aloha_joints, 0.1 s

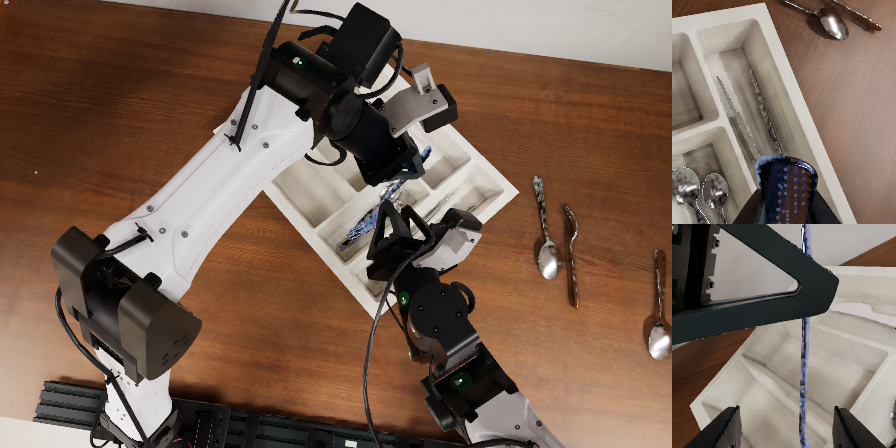R joints 39 75 25 35 20 41, 333 -52 192, 92 30 -25, 12 -82 -57, 37. L joints -28 122 117 -62 37 23, 393 -65 209, -1 -68 -73, -84 -39 38, 16. Camera 152 6 747, 26 4 -96, 15 -99 0
[-0.496, 2.124, 2.046, -1.087, 0.640, 0.400, 0.17, 0.685, 1.302, 0.442, 0.606, 0.353, 0.710, 0.40]

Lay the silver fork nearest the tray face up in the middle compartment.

[-0.497, 2.102, 2.034, -1.076, 0.639, 0.394, 0.00, 0.669, 1.170, 0.424, 0.427, 0.337, 0.714, 0.41]
